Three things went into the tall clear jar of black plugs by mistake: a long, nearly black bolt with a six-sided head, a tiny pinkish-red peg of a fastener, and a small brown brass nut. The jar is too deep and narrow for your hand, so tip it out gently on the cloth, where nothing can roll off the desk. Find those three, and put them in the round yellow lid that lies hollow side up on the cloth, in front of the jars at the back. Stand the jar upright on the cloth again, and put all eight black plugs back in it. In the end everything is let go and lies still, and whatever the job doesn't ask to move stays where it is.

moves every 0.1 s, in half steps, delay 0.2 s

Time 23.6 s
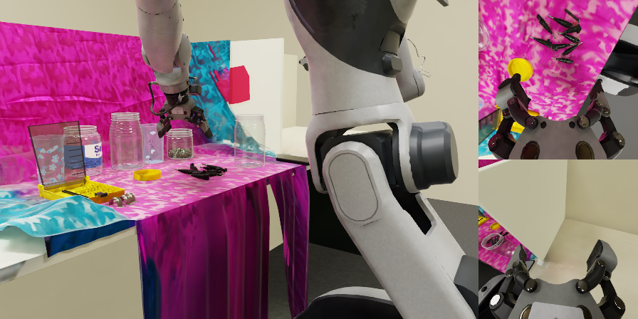C511 R556488661407529523525504597121e628508580 L464543531512590542596499473120e466448434

L492496502
L497496503
L499496502
L499496502
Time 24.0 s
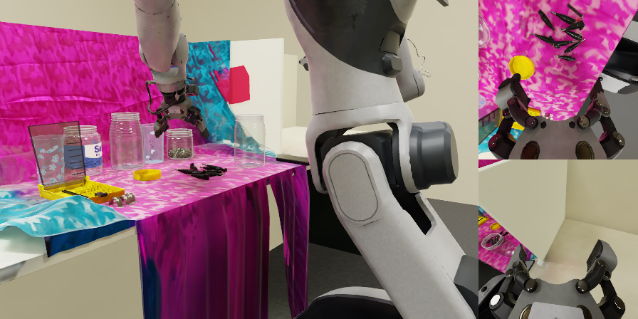C511 R556488661407529523525504597121e628508580 L463543530512591540596499473120e466448434

L498496501
hold
hold
hold
hold
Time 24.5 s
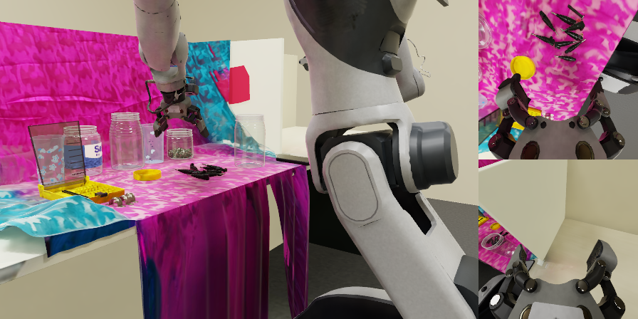C511 R556488661407529523525504597121e628508580 L462543530512591540596499473120e465448435

L508506514496490499491
L517512529491480498491
L528516540488476495483
L531520541486472496487
L531520543486470496481
L533520542486472496487
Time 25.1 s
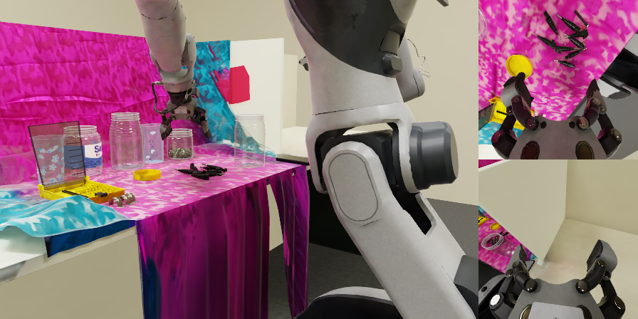C511 R556488661407529523525504597121e628508580 L464545536507593535599497490104e463451441

L529520542486472496481
L529520542486470496487
L529520542486470496481
L531520543486472496487
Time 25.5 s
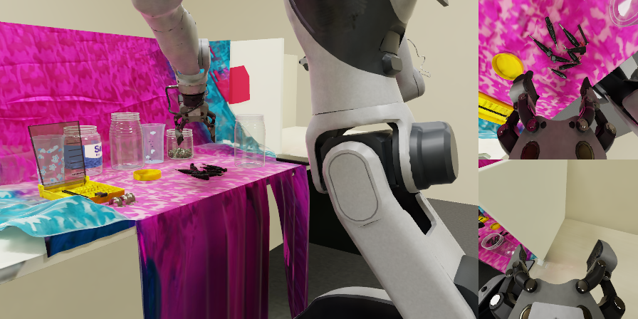C511 R556488661407529523525504597121e628508580 L469549544502596526599495513082e460456454

L529522544487470498481
L529522544486470496487
L529522542486470496481
L524520541489472497487
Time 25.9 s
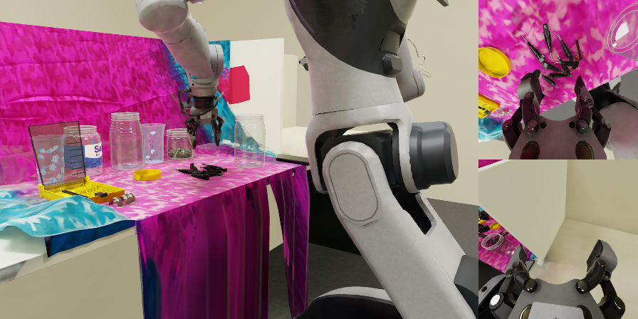C511 R556488661407529523525504597121e628508580 L475554553499599515592495539056e460463470

L520512525493484498493
L516512520493486498487
L514514521491482496488
L517512524493484496493
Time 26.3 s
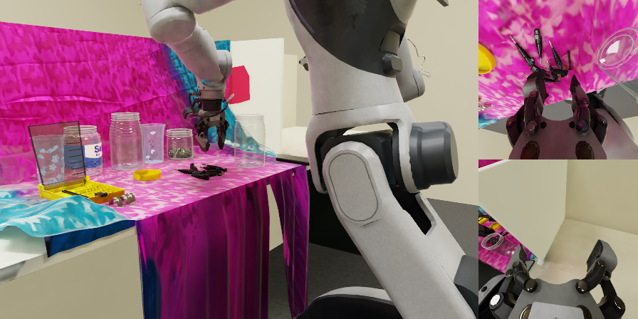C511 R556488661407529523525504597121e628508580 L478556558499600509585497552042e462467479

L511510518496488499500
L510508512496490499491
L509508510496490499491
L510508512496490499494
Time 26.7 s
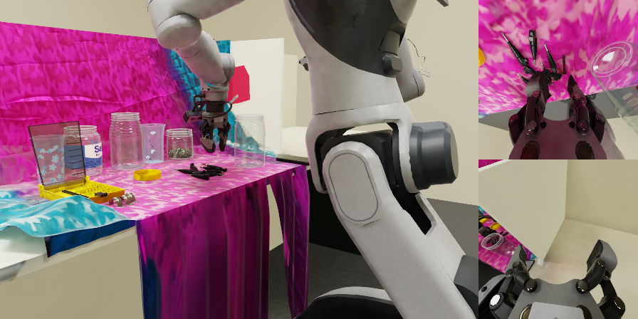C511 R556488661407529523525504597121e628508580 L481558562499600504579498561029e465469486

L510508512495490497500
L510508512495492497500
L507506508498494499500
L505504503
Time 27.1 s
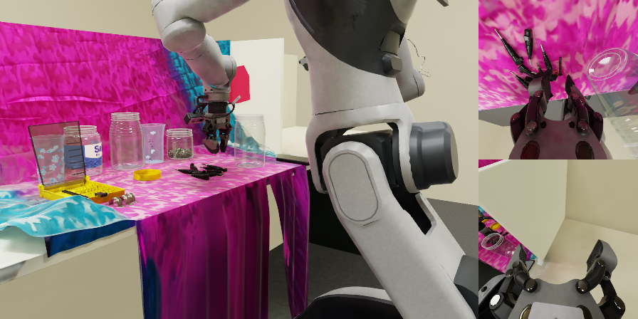C511 R556488661407529523525504597121e628508580 L482559564500600501575499566024e466470490

L502504499
hold
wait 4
L500520500
L502538499500502500500
